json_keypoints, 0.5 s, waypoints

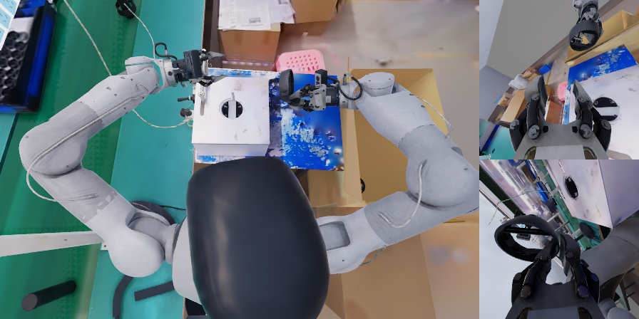R 445 -156 309, 13 92 -36, -55 -24 -80, 6. L 514 57 382, 21 -98 -5, -77 -13 -62, 51. Camera 48 3 960, 28 0 -96, 1 -100 0
{"right": {"points": [429.5, -266.8, 353.0, 452.5, -153.1, 319.8, 438.4, -159.2, 299.0]}, "left": {"points": [489.0, 174.7, 388.7, 486.6, 52.9, 360.4, 541.2, 62.1, 404.5]}}

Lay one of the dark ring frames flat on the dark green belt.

{"right": {"points": [445.9, -208.7, 332.8, 455.7, -89.2, 321.7, 444.5, -91.5, 305.3]}, "left": {"points": [502.1, 158.6, 389.6, 489.3, 37.6, 365.1, 534.7, 40.6, 410.0]}}
